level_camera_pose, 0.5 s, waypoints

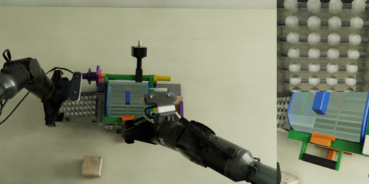R 35 693 225, -41 81 41, 91 35 23, 94. L -183 792 311, 26 97 -1, -1 -1 -100, 80. Camera 849, 3 91 42, 100 -4 0
R509673306459581541591535523094 L454698328526597499499499400080

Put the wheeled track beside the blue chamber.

R501670307454575547582517555099 L454698328526596499499499400040
